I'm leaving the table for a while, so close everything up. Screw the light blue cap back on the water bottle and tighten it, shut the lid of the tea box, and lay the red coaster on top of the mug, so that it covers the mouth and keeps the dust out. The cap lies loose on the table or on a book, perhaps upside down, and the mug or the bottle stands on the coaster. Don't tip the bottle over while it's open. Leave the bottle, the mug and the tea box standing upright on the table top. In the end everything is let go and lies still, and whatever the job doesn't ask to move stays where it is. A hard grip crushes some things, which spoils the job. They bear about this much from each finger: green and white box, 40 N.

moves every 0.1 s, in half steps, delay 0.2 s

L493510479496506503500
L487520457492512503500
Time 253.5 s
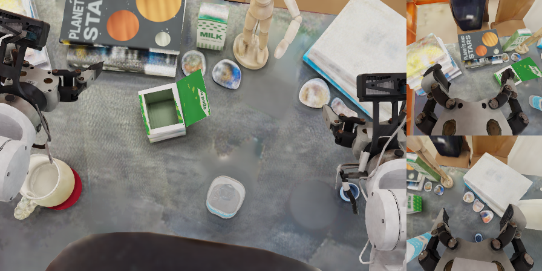C578 R565716314497562579600501503121e568706191 L447705333522556580596503472121e391690217

L475532431487520508500
L466540412485526510500
L461544405483526511500
L463548402481526511500
L463546404483526511500
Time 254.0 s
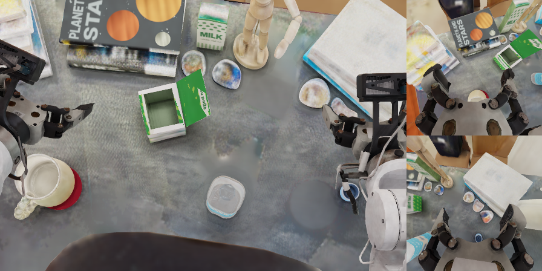C578 R565716314497562579600501503121e568706191 L443712318532564569589504455121e384683207

L463546404483526511500
L467540416485522508500
L471534428487518508500
L480524448491514505500
L486516464492510503500
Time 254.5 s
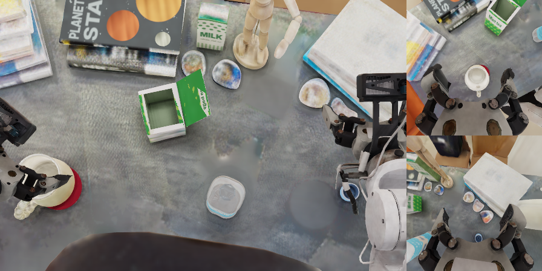C578 R565716314497562579600501503121e568706191 L435723295540576551576503435121e377669191

L491508483
L495504495
hold
hold
hold
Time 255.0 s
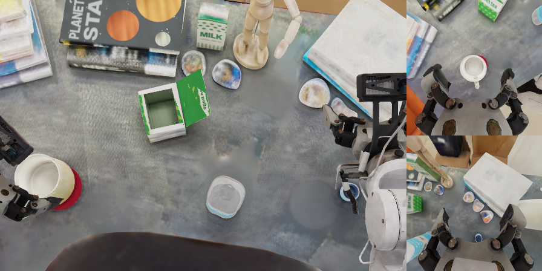C578 R565716314497562579600501503121e568706191 L433726289542579545572501431121e376665188

L498514500
L494528501
L496544499
L496552499
L500548498
L500540498
L502528500
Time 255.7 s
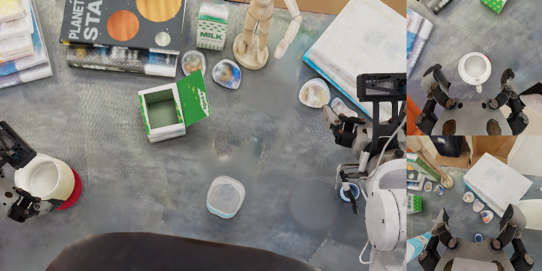C578 R565716314497562579600501503121e568706191 L431735289541579545572502431121e376666188

L502520500
L504510501500500500460
L502502502500500500460
L502500502500498500460
L500500500500498500472
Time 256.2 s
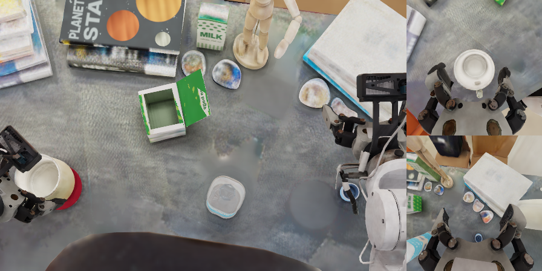C578 R565716314497562579600501503121e568706191 L432741288542579545572502431099e377668189

L500500500500500500474
L500500500500500500474
L500500500500500500474
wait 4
L506486501
L510474502
L542470508
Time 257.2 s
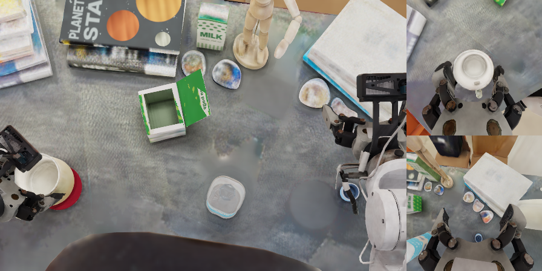C578 R565716314497562579600501503121e568706191 L432741288541579545572502431087e377669189

L569476512
L593484514
L599492515
L599494515
L599494515
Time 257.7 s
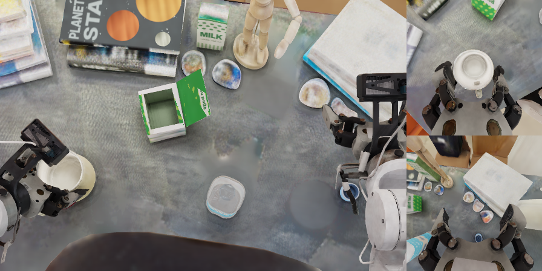C578 R565716314497562579600501503121e568706191 L445737290540580545573502432087e379674194

L575502513
L550514509
L523518505
L512516502
L507510505
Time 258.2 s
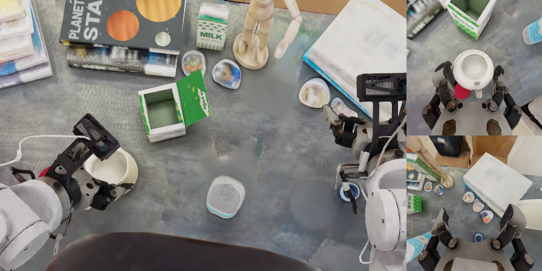C578 R565716314497562579600501503121e568706191 L462740292541580545572502431087e387685202

L507506503
L504500501
hold
hold
hold
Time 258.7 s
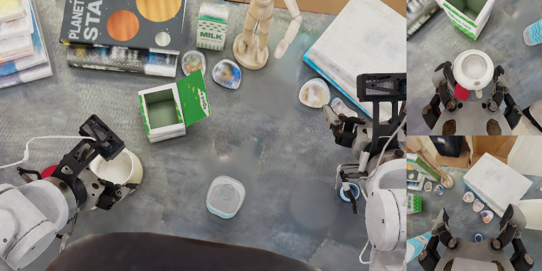C578 R565716314497562579600501503121e568706191 L463741293541579545572502431087e388686202

L502500502502500500526
L502500502502500500526
L500500500500500500521
L500500500500500500505
hold
hold
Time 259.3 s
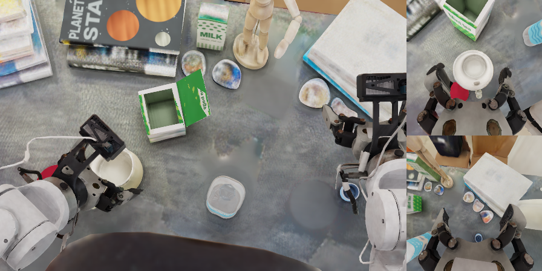C578 R565716314497562579600501503121e568706191 L463741293541579546572502431112e388686202

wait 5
L500476498
L500452498
L475436498500500500500
L450434493498500502500
L417466486495500507500
L398494481495502509500
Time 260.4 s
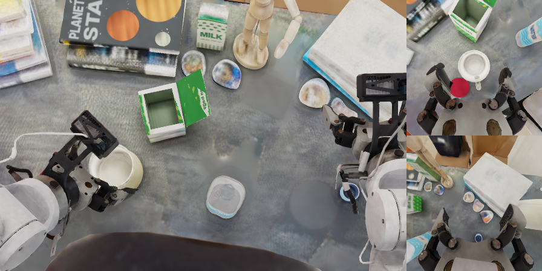C578 R565716314497562579600501503121e568706191 L461732292542579545572501431112e385683202

L393526478492500511500
L399542477490500514500
L433560486490500512494
L467572493489500510494
L491558495493502507493
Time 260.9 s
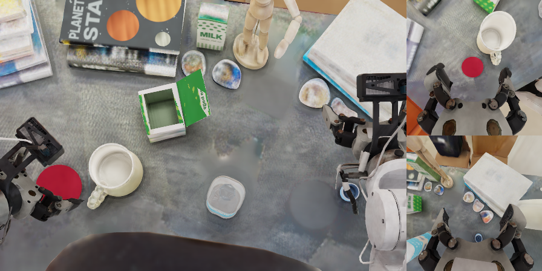C578 R565716314497562579600501503121e568706191 L438735287535585539572502430111e376671195

L498538498497502505500
L500518500
L500506500
hold
hold
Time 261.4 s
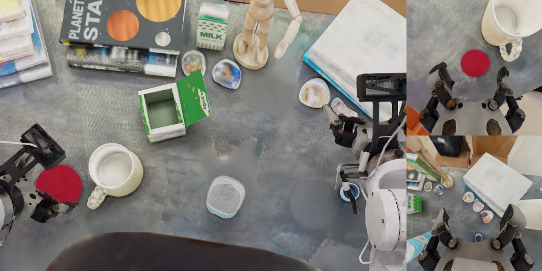C578 R565716314497562579600501503121e568706191 L435745286531588535571503430104e377672197

L502514502
L502528502
L502540500
L502546500
L502538498
L502526498
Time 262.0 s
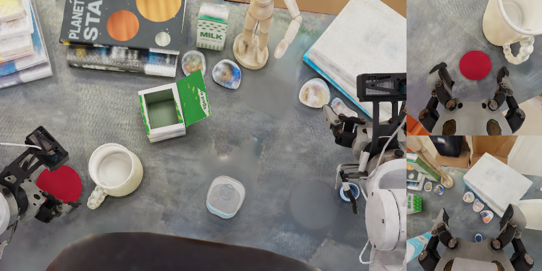C578 R565716314497562579600501503121e568706191 L435751287531588535571503430104e378674198

L502516500
L502512500
L502506500498500500463
L500502500498500500463
L502502498500500500475
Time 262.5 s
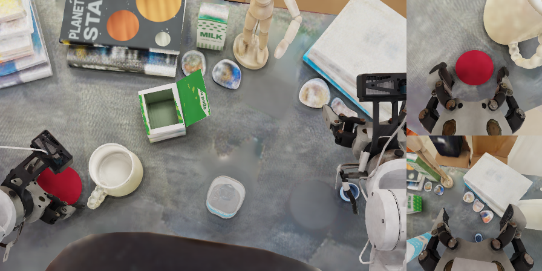C578 R565716314497562579600501503121e568706191 L435757287531588535571503430098e379676198

L501504494498500500487
L501504492498500498487
L501504492498500498487
L499500494
L499496494
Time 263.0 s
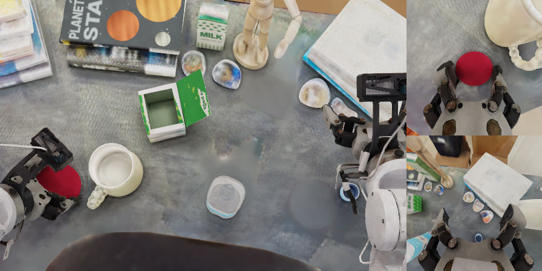C578 R565716314497562579600501503121e568706191 L435756287532588536571503430081e379676198

L499498496
L498498500
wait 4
L498476500
L498452500
L501422504
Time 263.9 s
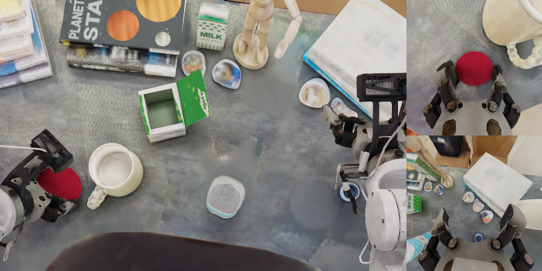C578 R565716314497562579600501503121e568706191 L435755286532588534571502430081e379675198

L501404504
L516400510
L530406514
L552440520
L564472525
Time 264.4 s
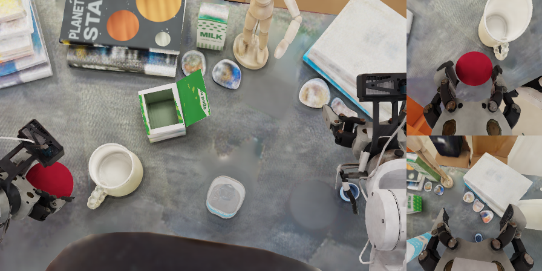C578 R565716314497562579600501503121e568706191 L437736286531589533571501430081e376671199

L559490515
L547492513
L524496509
L509496505e496498513
L501498504e493494509
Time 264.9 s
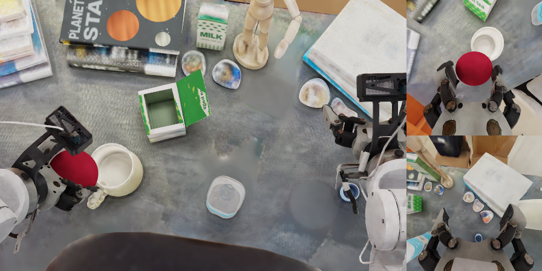C578 R565716314497562579600501503121e568706191 L449730289531588534571502429081e378677207

L501498504
L503498504
L503498504
hold
hold
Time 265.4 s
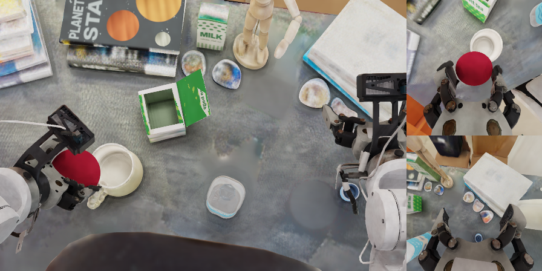C578 R565716314497562579600501503121e568706191 L449730289532588534571502429081e378677209

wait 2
L523500507
L546500511
L567504516
L574510519e538538561
L550516511e519516546
L521518505
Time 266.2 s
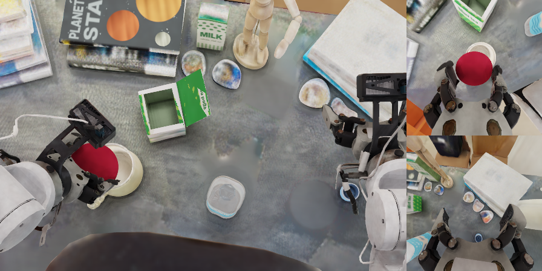C578 R565716314497562579600501503121e568706191 L458731292531588535571503430080e382683215

L506516501
L502512500
L502506500e493494509
Le493494509
hold
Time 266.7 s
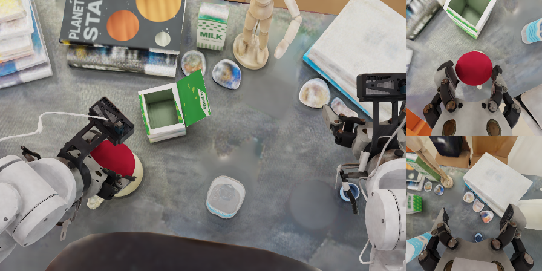C578 R565716314497562579600501503121e568706191 L463735293532588535571502430080e385685219

hold
hold
L500500498500500500525
L500500498500500500525
L500500500500500500519
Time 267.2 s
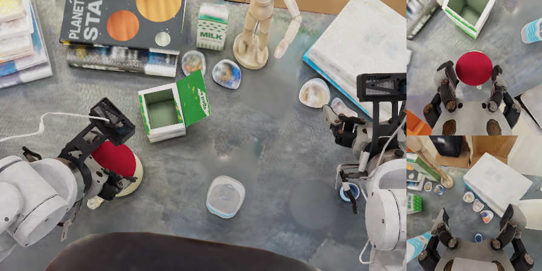C578 R565716314497562579600501503121e568706191 L463735293532588535571502430083e384684220

hold
hold
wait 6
R475504508508486497491 L500478500509500493500
R449510514514472496491 L500456500518500483500
R418524519517454493480 L498442498523500478500
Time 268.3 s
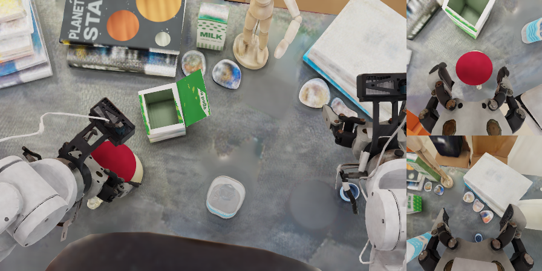C578 R564716314496560580600500505119e569706191 L464734294533587536571502430105e383683219

R400526523524442488485 L498438498525500476500
R392530524524438488477 L497454494519502481500
R395530526524440488484 L495470495512500488500
R397526530526440488477 L495488497505500495500
R395526528526440488484 L498496498
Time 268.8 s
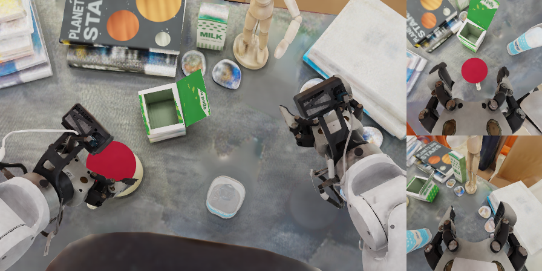C578 R541720320461544581586487548089e575704193 L464721294548571552571503430105e376675209

R411522528525448490481
R423518524521454491489
R446514518513468492490
R464510516509478495494
R481504509506490497500e514488528
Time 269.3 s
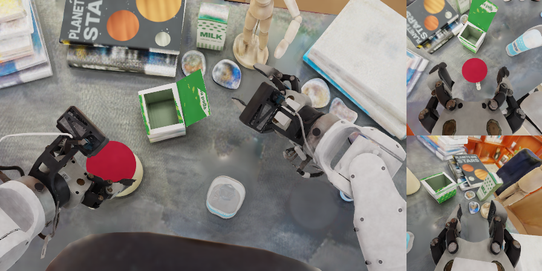C578 R518726325429532563553466577060e581702209 L464719294549569553571503430105e375673207

R494502503e512492512
hold
hold
hold
R488500498
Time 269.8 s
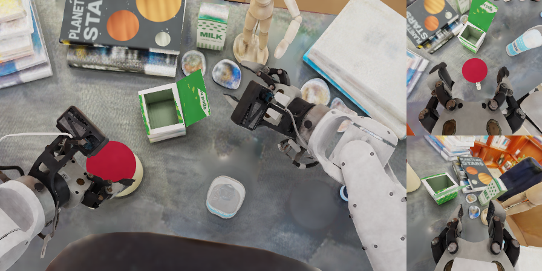C578 R514727327426532559548463580056e582700214 L464719294549569553571503430105e375673207

R475500496
R454498493498498498500
R442496489495498495500
R433486486488498486500
R431480486481500479500e471502533
R421486488477498471500e459498551
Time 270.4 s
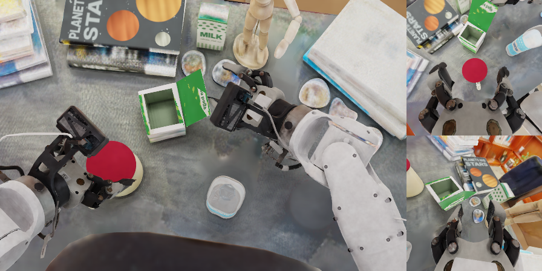C578 R506728325428538558546463581056e578701216 L464719294549569553571503430105e375673207

R415506485474496463500
R423522487475496465500
R438538493475498469500
R465536499483500480500
R478524501493498491500
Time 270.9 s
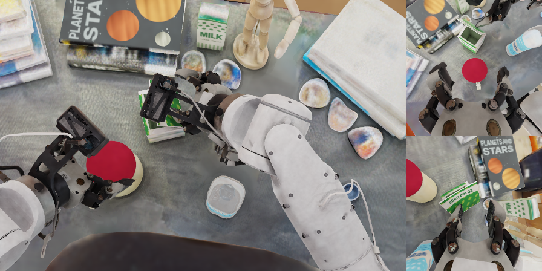C578 R489733321447573543535473590056e565701228 L464719294549569553571503430105e375673207

R494518501495500495500
R496514501
R498506500e505496507
R500506498e507496507
R502506498
